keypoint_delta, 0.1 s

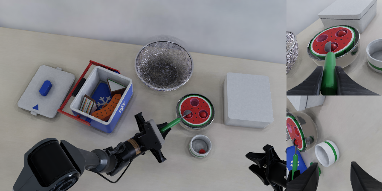R 327 851 220, -49 68 55, 32 72 -62, 40. L 70 862 330, 74 34 59, 48 36 -80, 16. Camera 963, 0 89 46, 100 0 0

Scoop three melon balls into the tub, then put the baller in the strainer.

R500500500499496503502503498 L498500502498487511506514485
